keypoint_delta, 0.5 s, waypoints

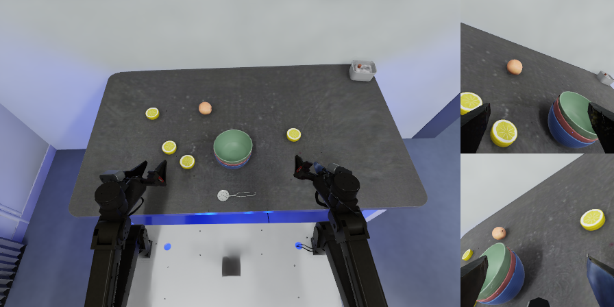R 230 719 391, -29 28 92, 79 60 6, 88. L -257 701 378, 37 17 91, 84 -49 -24, 88. Camera 920, -2 86 51, 100 2 0

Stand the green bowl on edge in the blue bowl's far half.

R463495533536568491460494485
